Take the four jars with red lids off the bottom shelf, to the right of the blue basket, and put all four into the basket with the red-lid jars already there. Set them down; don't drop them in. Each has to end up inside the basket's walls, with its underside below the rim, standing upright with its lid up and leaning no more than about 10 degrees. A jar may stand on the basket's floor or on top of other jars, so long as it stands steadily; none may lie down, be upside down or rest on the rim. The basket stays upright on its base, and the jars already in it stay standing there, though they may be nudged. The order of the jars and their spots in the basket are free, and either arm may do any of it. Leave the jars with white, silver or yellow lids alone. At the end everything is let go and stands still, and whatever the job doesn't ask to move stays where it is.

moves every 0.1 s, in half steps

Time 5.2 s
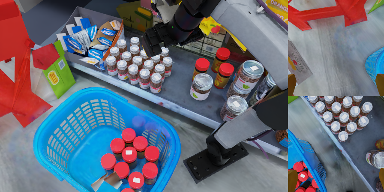C555 R517610366479590539588501547093 L383606300478587544590501543093

R510500516513510506500
R518500532525518512500
R541516532535530516491
R561516530542538519491
R552504526538534517495
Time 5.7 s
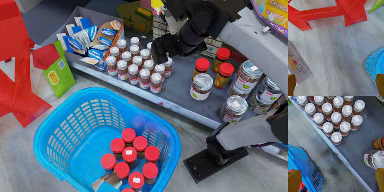C555 R523618366480585548592500538084 L383606300478587544590501543093

R553502529539536516494
R553510533542538515494
R553520529536536512500
R560518527538538513500
R562512533543540513500
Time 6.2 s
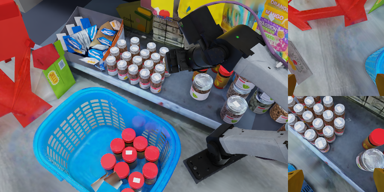C555 R533627367486576564598500522079 L383606300478587544590501543093

R556510532539536511500
R560512532540536509500
R562512537545536507500
R557512535541534506500
R555512543541532506500
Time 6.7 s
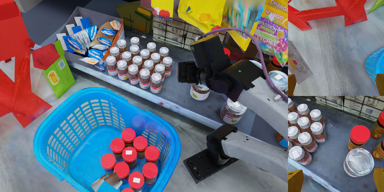C555 R544637369498564577600499504079 L383606300478587544590501543093

R554508555545532507500
R548506553541528506500
R536508556532520502500
R522498558528512502500
R519500559522510501500
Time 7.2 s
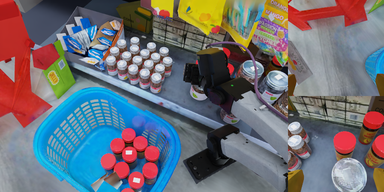C555 R552646377509554584599501488079 L383606300478587544590501543093

R513506550515506500500
R506502540511502501500
R503498532510500502500
R503496528508500502500
R503500521506500501500
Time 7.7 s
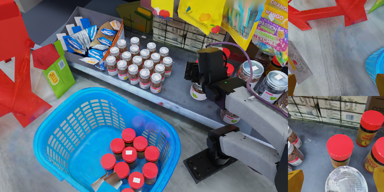C555 R554650382513554583599500485079 L383606300478587544590501543093

R502500519504500500500
R503502517503500499500
R505502518503500499500
R506500516503500499500
R503496512
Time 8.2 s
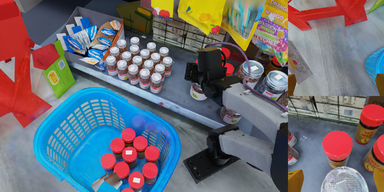C555 R555654383514557581599499483079 L383606300478587544590501543093

R499490511506500501500
R499488511507498499500
R500490509507498499500
R500488509507498499500
R500488509506500501500
R499490506
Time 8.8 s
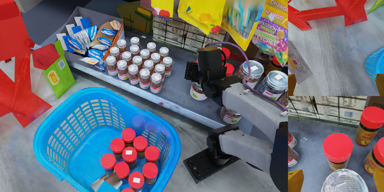C555 R555653384514556581599499484079 L383606300478587544590501543093

R499492506
R500496504
hold
hold
hold
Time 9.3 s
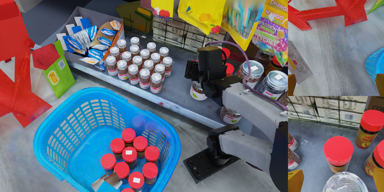C555 R555652385514555583599499484079 L383606300478587544590501543093

hold
R494494523504496502500
R489490548509494504500
R495500559506494505493
R498510563503496503493
R500506557503496503494
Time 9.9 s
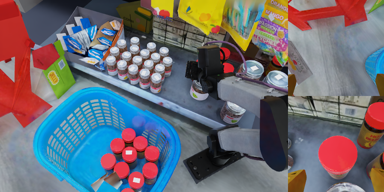C555 R557659390514559580599499484073 L383606300478587544590501543093

R498494556506496505500
R499490550507498503500
R500492544505498502500
R497486531507498503500
R495478524507498503500
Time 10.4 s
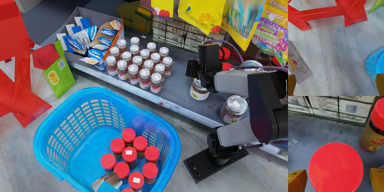C555 R558664396513561578599499484070 L383606300478587544590501543093

R493474521510498502500
R494474517508498502500
R496476518508498502460
R495478515505500502460
R496480514506500501468
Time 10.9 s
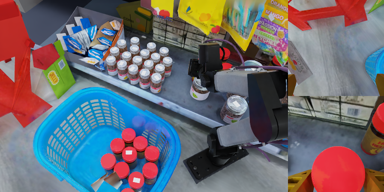C555 R558663396512560579599499485051 L383606300478587544590501543093

R497482512506500501469
R498482510506500501469
R498486508
R495476496509506500490
R492470483512512499490
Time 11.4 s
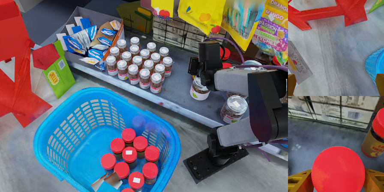C555 R557661397512559580599500485051 L383606300478587544590501543093

R467466476509510500490
R444464472504506500490
R452474476500506500490
R459478464496502498490
R466482449493500497490
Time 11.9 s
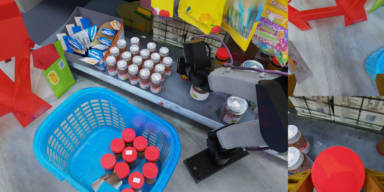C555 R544656394507558581600499491051 L383606300478587544590501543093

R457484436491494496490
R472486450493498497490
R483480446495498496490
R489472438496498494490
R481460425498492495490
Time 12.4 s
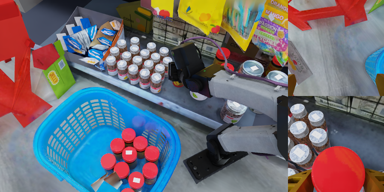C555 R534652383498561579600498504051 L383606300478587544590501543093

R488464440500494496490
R484448433502492496490
R477438419502488496490
R451422410502478496490
R441416414503476497490
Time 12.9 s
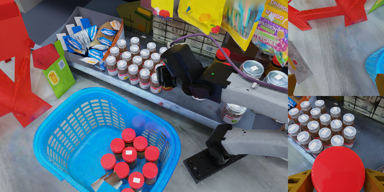C555 R520637369479559578597501525051 L383606300478587544590501543093

R450438431501482494490
R463462446500490491490
R472480456500494487490
R485490469501498487490
R478486470503496493490
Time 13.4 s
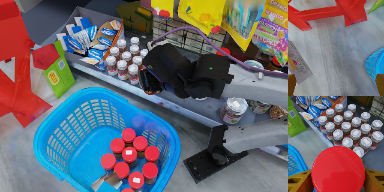C555 R506627357466559573591501542051 L383606300478587544590501543093

R472482470506496496490
R458478463505490498490
R466482473505494498490
R465486475506494501490
R458490472505492502490
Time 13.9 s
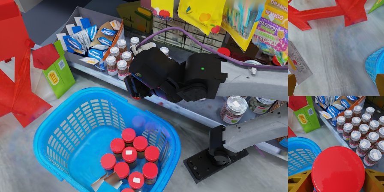C555 R496624349456559568585502553051 L383606300478587544590501543093

R443488465506486507490
R450484475507490510490
R446490473506488511490
R439500465505484509490
R428508456505478509490
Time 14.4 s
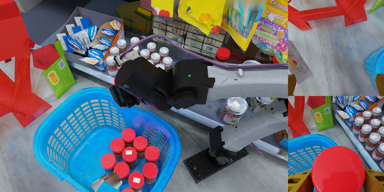C555 R485625342447558563578503563051 L383606300478587544590501543093

R439508461504482506490
R441520464504480506490
R441534464505480504490
R435548459505476504490
R450554464504480500490
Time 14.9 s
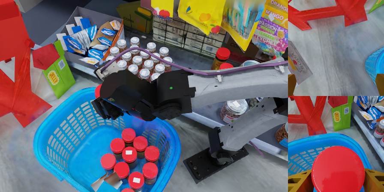C555 R473629335437555555568505573051 L383606300478587544590501543093

R453564468503480499490
R450564470504480502490
R442570469505476504490
R452562471504480502490
R452562469503478503490
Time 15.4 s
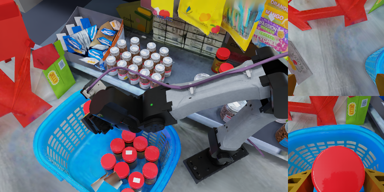C555 R463640331432556547559504581051 L383606300478587544590501543093

R452560471504478506490
R446572469504476506490
R460564473505480502490
R460564471505480504490
R459562468504478506490
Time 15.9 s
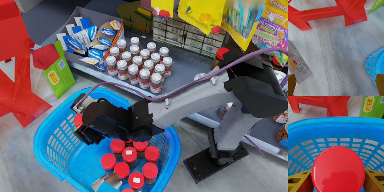C555 R454652327427556539549503587051 L383606300478587544590501543093

R454570466504476506490
R467564472503480503490
R465564471503480503490
R460560471503482508490
R451566469503480508490
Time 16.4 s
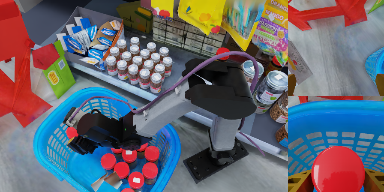C555 R447664324424556533540502591051 L383606300478587544590501543093

R460552471501482507490
R468550474501486507490
R471546478500488509490
R472552480500490509490
R480546482502492505490
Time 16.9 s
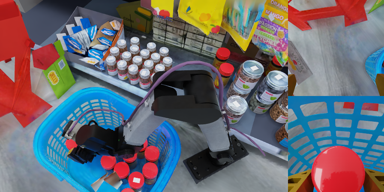C555 R442681321423559527534501594051 L383606300478587544590501543093

R489540486500494504490
R491528487502494505490
R491524487501496507490
R494524489500496504490
R498522490501496503490
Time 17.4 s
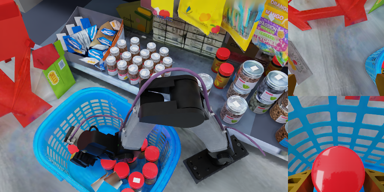C555 R442688321424560526532500595051 L383606300478587544590501543093

R499516488500496500490
R501514489
R501516489
R504522491501498498490
R506526492
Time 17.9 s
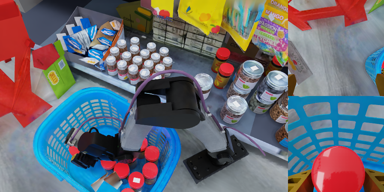C555 R442691321425561526532500595051 L383606300478587544590501543093

R506518492
R504512491
R502506490
R502506490
R502506490
R502506490
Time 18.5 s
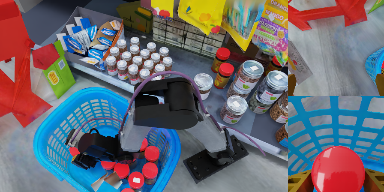C555 R442692320425561525532500595051 L383606300478587544590501543093

R503506493
R506506496
R506506501
R508506502
R510508502
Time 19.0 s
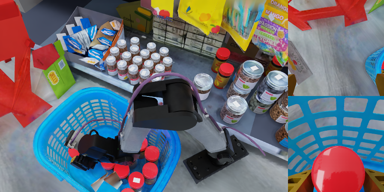C555 R441692319423559525531500595051 L383606300478587544590501543093

R510508502
R508508502
R505504502
R504502502
R504504502
R504504502
R504502502
R504502502
R504502502
R504502502
R504502502
R504502502
R504502502
R504504502
hold
R502502501501500498527
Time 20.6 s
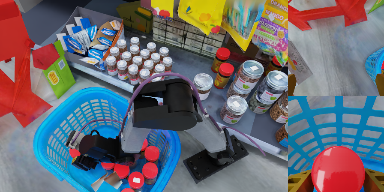C555 R442692319424560525531500595052 L383606300478587544590501543093

R502504501501500498527
R502502501501500498523
hold
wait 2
R529492498499504493500
R558480498501508487500
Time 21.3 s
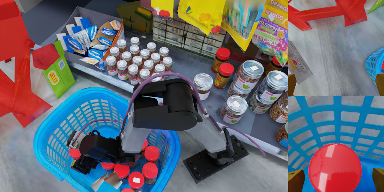C555 R443693319424560525531499595076 L383606300478587544590501543093

R556478497501508489500
R556456502500514491500
R561450510499524493500
R587432522499538493500
R599416528501548498500
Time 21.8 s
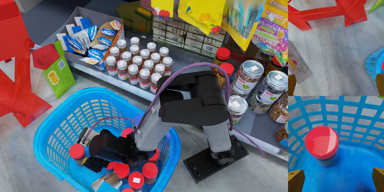C555 R457684320431563534540494592076 L383606300478587544590501543093

R599410534502558501500
R596412540502562501500
R594420545502566501500
R593422547502568501500
R593420547504568502500
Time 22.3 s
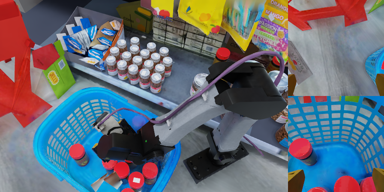C555 R471667325443560556568495574076 L383606300478587544590501543093

R593416547503568503500
R600420550503568503500
R606424553505568502500
R605432554505568502500
R606436557505566502500
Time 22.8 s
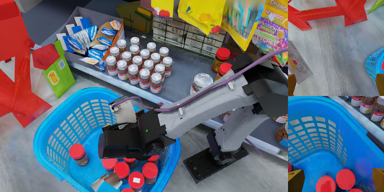C555 R484654332465559573590499544076 L383606300478587544590501543093

R585450545506550501500
R588456549506550501500
R592458553507554499500
R602464562507560499500
R608472562508562497500
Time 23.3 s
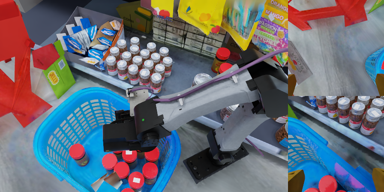C555 R497650339487559580599501515076 L383606300478587544590501543093

R588480549508546493500
R588488542507544490500
R592496540504544486500
R586498537505540485500
R596504540501544483500
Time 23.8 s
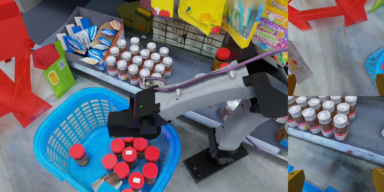C555 R508650347508558581599503489076 L383606300478587544590501543093

R605508539499546482500
R595506532499540482500
R599508530498542481500
R600506532497546483500
R591506526498540481500
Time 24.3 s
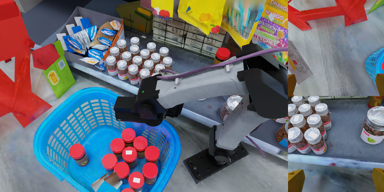C555 R521652356529558577593503463076 L383606300478587544590501543093

R590508530498542486500
R588512534500544491500
R596508546502550490500
R595504552506552492500
R569498536504538491500
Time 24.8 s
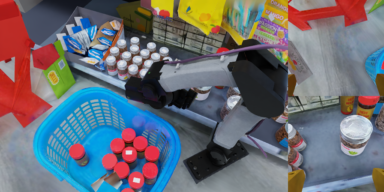C555 R535654365550557565578503437076 L383606300478587544590501543093

R568494538506538492500
R571488541506540492500
R560486536506534492500
R561484541504534491500
R563484544503534488500
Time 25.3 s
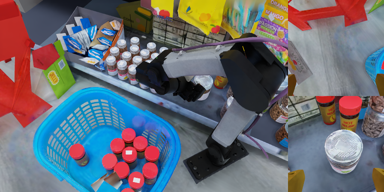C555 R546656373564556552561504421076 L383606300478587544590501543093

R562484542501532487500
R564484542499528488500
R555484538496520489500
R552482539493516490500
R548484535493512490500
